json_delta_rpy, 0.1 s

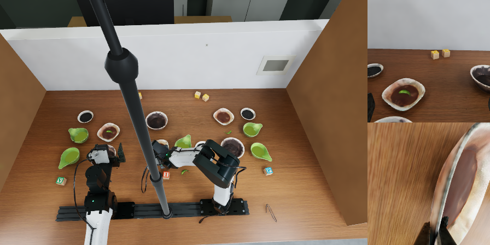R 262 31 48, 53 19 -83, 77 29 56, 5. L 242 255 191, 100 3 -8, 3 -100 2, 101. Camera -175 -49 995, 55 -4 -83, -4 -100 2

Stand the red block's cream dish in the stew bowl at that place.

{"right": {"position": {"x": 12.9, "y": 1.6, "z": 12.6}, "rotation": {"roll": -0.2, "pitch": -0.1, "yaw": -2.0}, "grip": 0.00}}
